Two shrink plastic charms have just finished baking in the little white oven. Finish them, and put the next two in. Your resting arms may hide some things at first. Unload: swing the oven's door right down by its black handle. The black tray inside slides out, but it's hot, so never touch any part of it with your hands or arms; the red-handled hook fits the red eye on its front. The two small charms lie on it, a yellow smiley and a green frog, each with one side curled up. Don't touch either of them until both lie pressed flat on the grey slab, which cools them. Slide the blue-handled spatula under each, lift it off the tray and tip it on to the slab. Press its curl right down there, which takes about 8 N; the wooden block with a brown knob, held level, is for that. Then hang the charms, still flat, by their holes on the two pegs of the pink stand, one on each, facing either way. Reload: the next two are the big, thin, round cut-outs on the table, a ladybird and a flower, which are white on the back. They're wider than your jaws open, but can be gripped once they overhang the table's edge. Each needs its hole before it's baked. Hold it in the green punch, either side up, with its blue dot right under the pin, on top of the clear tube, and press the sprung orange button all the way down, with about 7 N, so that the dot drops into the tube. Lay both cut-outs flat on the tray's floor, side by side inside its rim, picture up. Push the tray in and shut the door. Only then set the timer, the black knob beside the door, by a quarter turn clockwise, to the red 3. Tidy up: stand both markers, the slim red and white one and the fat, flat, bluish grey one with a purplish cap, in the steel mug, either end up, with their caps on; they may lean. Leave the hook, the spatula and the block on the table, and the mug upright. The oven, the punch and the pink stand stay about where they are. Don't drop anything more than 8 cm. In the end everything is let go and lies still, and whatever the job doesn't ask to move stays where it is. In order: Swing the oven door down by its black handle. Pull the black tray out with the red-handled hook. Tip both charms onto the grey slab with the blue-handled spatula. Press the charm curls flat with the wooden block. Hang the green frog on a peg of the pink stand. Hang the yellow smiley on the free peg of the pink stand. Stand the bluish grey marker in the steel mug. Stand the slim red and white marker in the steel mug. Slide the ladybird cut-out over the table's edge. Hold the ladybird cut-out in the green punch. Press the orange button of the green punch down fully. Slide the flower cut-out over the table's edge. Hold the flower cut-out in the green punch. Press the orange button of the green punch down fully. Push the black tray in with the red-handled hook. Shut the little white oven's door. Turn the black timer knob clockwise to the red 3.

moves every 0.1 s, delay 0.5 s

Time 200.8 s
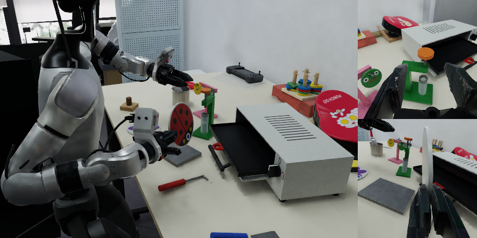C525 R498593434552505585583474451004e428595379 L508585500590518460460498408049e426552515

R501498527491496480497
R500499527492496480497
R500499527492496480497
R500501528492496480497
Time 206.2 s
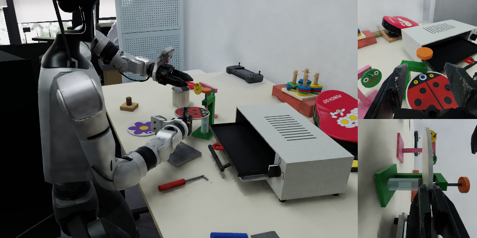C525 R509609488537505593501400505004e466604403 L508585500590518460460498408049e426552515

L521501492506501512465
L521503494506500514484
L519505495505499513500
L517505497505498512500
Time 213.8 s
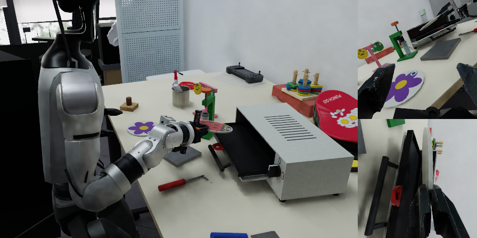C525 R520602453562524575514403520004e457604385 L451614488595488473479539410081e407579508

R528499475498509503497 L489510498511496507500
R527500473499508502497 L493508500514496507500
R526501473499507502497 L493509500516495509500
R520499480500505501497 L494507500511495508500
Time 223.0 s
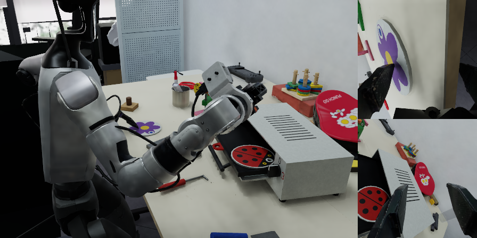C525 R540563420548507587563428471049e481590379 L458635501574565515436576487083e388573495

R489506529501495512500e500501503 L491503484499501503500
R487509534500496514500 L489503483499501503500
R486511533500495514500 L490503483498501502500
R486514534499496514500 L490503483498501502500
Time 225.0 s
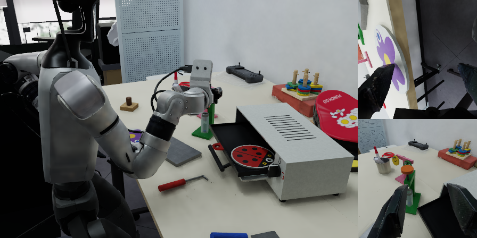C525 R521580472531517593595495469049e479598405 L446635483572568514433573487083e381569485

R494499507 L503488505497516486500
R494498506 L503488505497516486500
R494498506 L503488506497516485500
R495498506 L503488506497516485500
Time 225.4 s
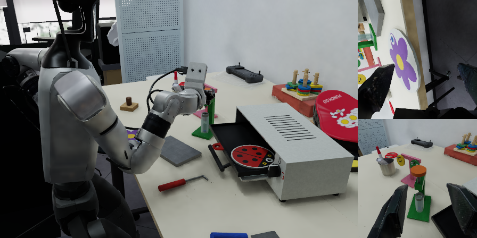C525 R518584481531518593595500468049e476599411 L447631484580560505440580495083e383565490

R496499504 L502489507498515487500
R498499503 L501490506498513488500
R498498502 L501492505499511490500
L500492504499511491500
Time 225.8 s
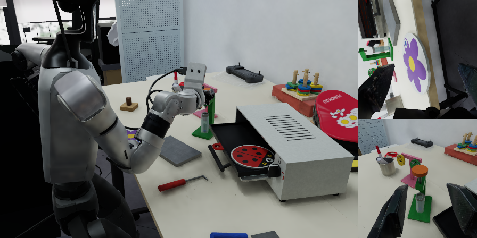C525 R517585482531518593595499468049e476599411 L447628484586549488451587503083e387563496

L500492503499512491500
L500493504499512491500
L500496503499507495500
L499498502500503498500
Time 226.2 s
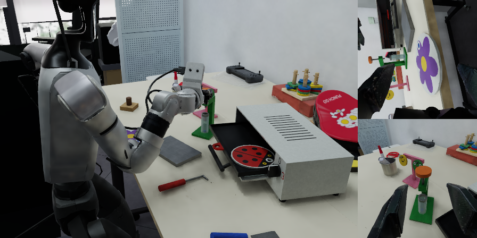C525 R516585483530518594595499470049e475599412 L448624486589532469468595507083e391564501

L501498502
L501499502
L502499503
L502499503
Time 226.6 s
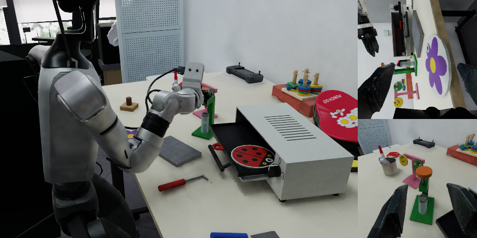C525 R516585483530518594595499470049e475599412 L448621487587522457480597509083e394566503

L502499502
L502499501
L501499501
hold
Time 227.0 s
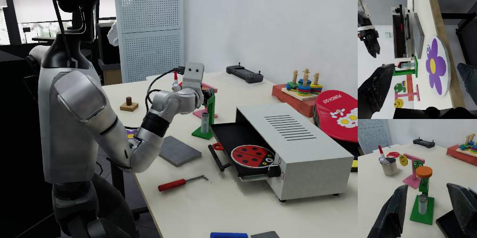C525 R516585483530518594595499470049e475599412 L448621487587522456480598509083e394566503

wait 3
L501505501498501496483
L502509502496502492483
L498513500495503493491
L494511498496502498500
L495509499497502498500
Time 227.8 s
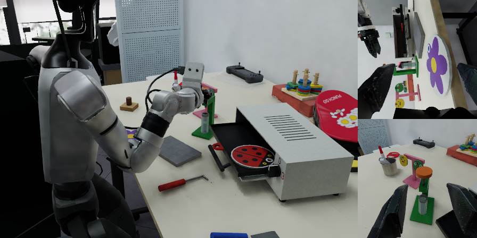C525 R516584483530518594595499470049e475599412 L448621488587521455481598509083e394567503

L497509498497502497500
L498510499496502495500
L497510499496502496500
L498509500497502496500
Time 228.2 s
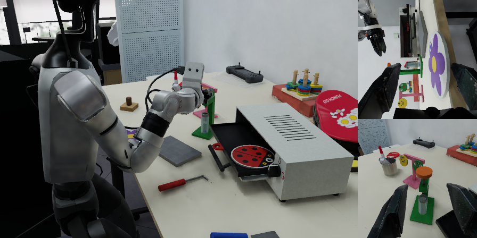C525 R516584483530518594595499470049e475599412 L450623489588511454491599507066e395573503

L498506500499502498463
L498503500499501500463
L498501499499500500478
hold
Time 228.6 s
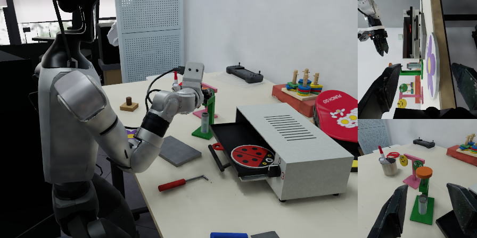C525 R516584483530518594595499470049e475599412 L450626488587504451497600503066e397579502

hold
hold
hold
hold
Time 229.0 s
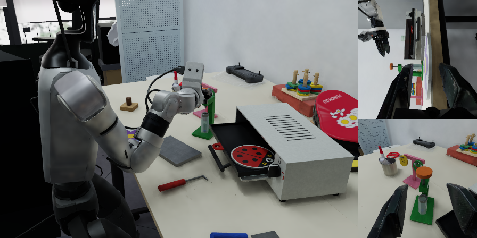C525 R516584483530518594595499470049e475599412 L449627489587500450500600501032e399583501

hold
L500500500500500500469
L500500500500500500469
L500500500500500500484
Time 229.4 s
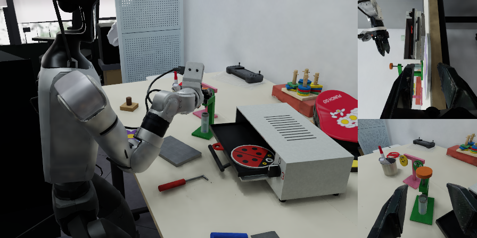C525 R516584483530518594595499470049e475599412 L449628488587500450500600500030e399583501

hold
hold
hold
hold
hold
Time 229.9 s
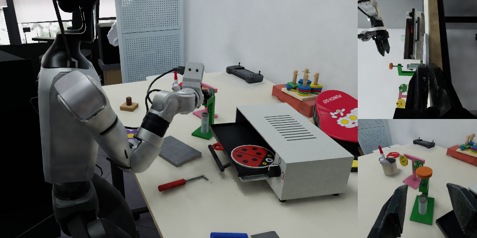C525 R516584483530518594595499470049e475599412 L449628488587500450500600500004e399583501

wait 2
L502486499500496500496
L504472498500491501496
L514462498500484500496
L525460498501481498496
L533465499501479497496
L536470499501478498496
L540476500501478499496
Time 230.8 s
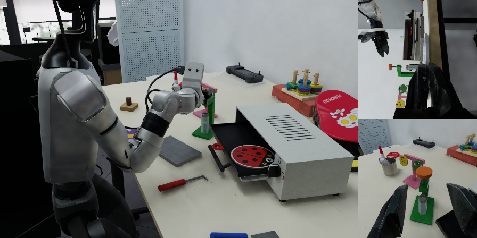C525 R516584483530518594595499470049e475599412 L448627488587502450498600501004e398582501

L541479500500479500496
L529486501500485499496
L529490501500487500496
L533493500500487501496
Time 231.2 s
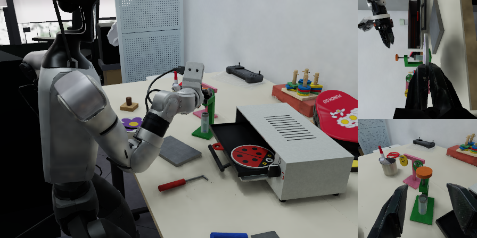C525 R516584483530518594595499470049e475599412 L454615485596505471495600500004e390570498

L534490499500487500496
L533492499500489501496
L532493500500491501496
L530493500500492500496
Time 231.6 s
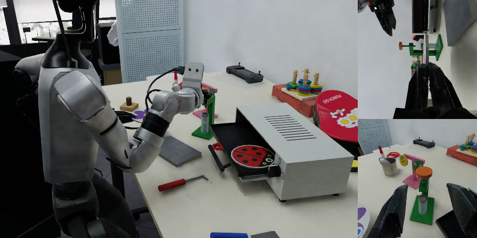C525 R516584483530518594595499470049e475599412 L467610486600505495495600500004e387575492

L522494500500493500496
L518495500501495500496
L515495500501497500496
L513494500501498500496
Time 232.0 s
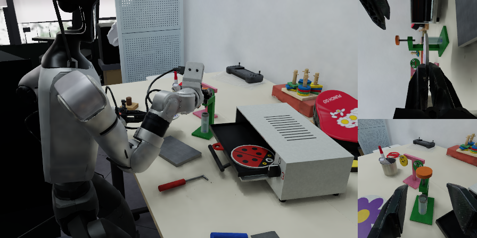C525 R516584483530518594595499470049e475599412 L479608486599506510494600499004e390586487

L510494499500498499496
L509494499
L509494499500498498496
L509493500
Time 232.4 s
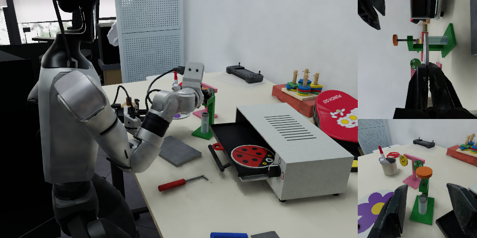C525 R516584483530518594595499470049e475599412 L487607487598507518493600498004e396595484

L509493500501498499496
L507493499
L504493499
L502493498
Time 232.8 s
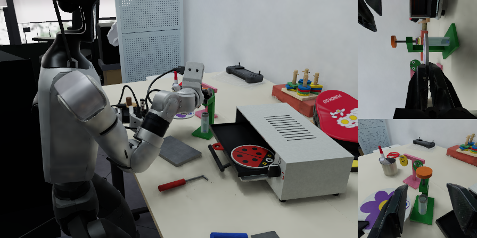C525 R516584483530518594595499470049e475599412 L491607487598508520492600498004e399598483

L501493498
L501493498
L501493499
L501493499
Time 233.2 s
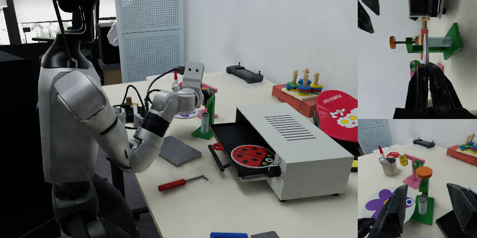C525 R516584483530518594595499470049e475599412 L494607487597509522491600498004e402600482

L501493499
L501494499
L501496499
hold
hold
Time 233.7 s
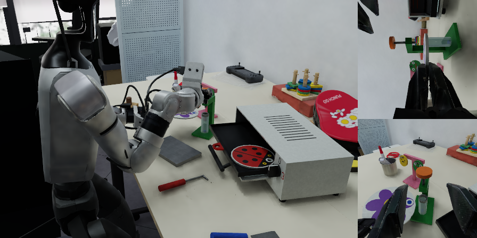C525 R516584483530518594595499470049e475599412 L494607487597509522491600498004e402600482

hold
hold
L507501501500499500496
L513502501500497500496
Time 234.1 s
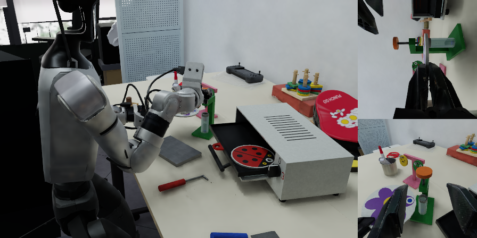C525 R516584483530518594595499470049e475599412 L494606487597507522493600499004e403600482

L516504501500496501496
L513506501500496502496
L510506501501497502496
L508506500501497501496
L507507500501497501496
L506506500
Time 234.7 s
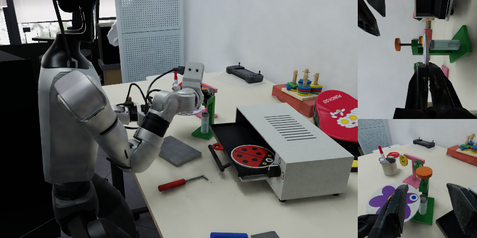C525 R516584483530518594595499470049e475599412 L497605487597506524495600498004e406602481

L506506500500497501496
L507505499500496501496
L506505499500497501496
L503504499
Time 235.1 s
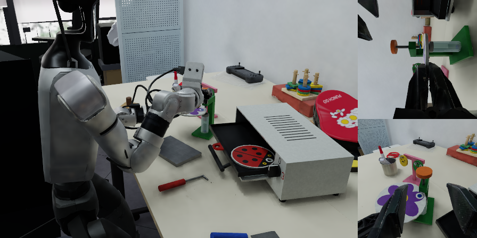C525 R516584483530518594595499470049e475599412 L501606487596506528494600498004e411605479

L501503499
L501501499
hold
L501501499
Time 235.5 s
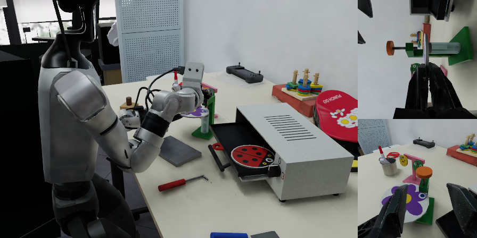C525 R516584483530518594595499470049e475599412 L503607487594506532494600498004e413606477

hold
L500501498
L500502498
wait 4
L499500499
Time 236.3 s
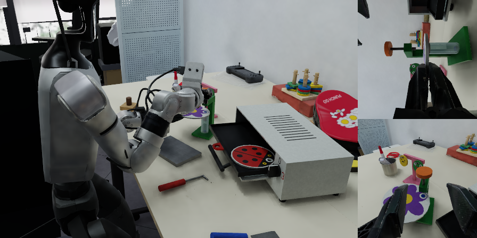C525 R516584483530518594595499470049e475599412 L504608487594507533493600498004e414607476

L499498498
L499499498
L499501499
hold
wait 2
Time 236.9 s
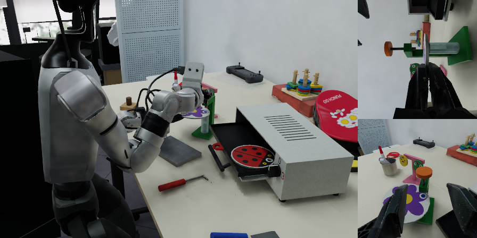C525 R516584483530518594595499470049e475599412 L504608487594507533494600498004e414607476

hold
R503500508495500502460
R506500517490500503460
R509503522486500505465
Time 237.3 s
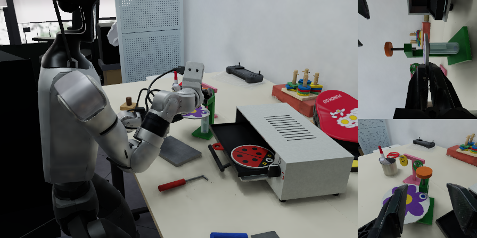C525 R516584483530518594595499470049e476599412 L504608487594507533493600499004e414607476

R510508521485501506484
R509511518486502506500
R509512515487502506500
R509512514487502505500
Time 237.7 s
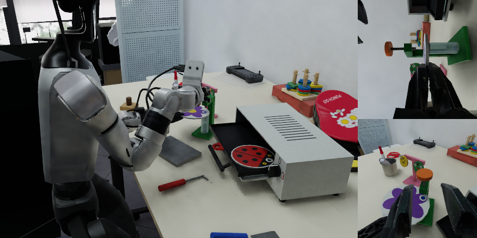C525 R516584484530518594595498470035e476598413 L504608487594507533494600499004e414607476

R509510514488502505500
R507509508492502504500
R506507501496502502500
R504509498
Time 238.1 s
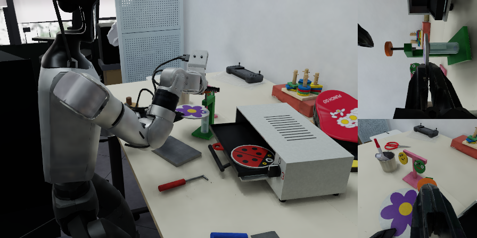C525 R519583493527535589596498472000e484588422 L504608487594506533494600499004e414607476

R503512498499501500500
R503516498499501501500
R502517498
R502520497498502501500
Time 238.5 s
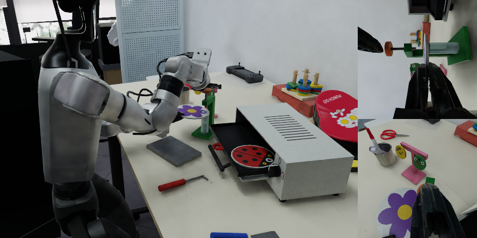C525 R520586498526547584596499471000e486582427 L504608487594506533494600499004e414607476

R502521496497502501500
R502520496497501502500
R502523495496501503500
R501521495495502503500
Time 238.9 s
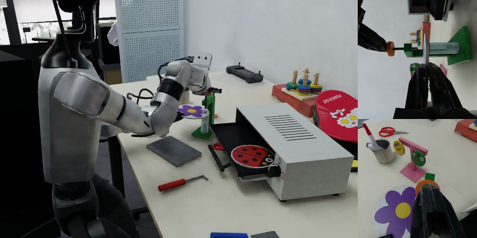C525 R521589498526547584596499471000e485583426 L504608487594506533494600499004e414607476

R502512496497502502500
R502512495496502502500
R502512495496502503500
R502502496497502502500
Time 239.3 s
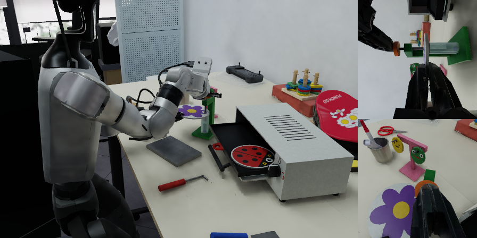C525 R521593498527547584596499471000e484586425 L504608487594506533494600499004e414607476

R502492497498501501500
R502477498500501500500
R501464500
R498473490508500498540
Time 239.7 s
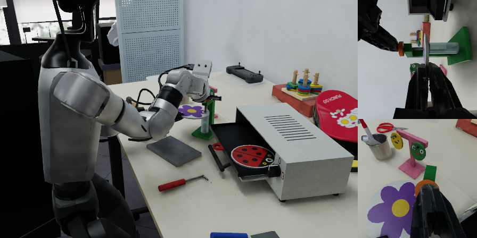C525 R521594498527547584596499471000e484586425 L504608487594506533494600499004e414607476

R495488480513500497540
R492491477516499494538
R491487482515498493519
R492485487513498493507
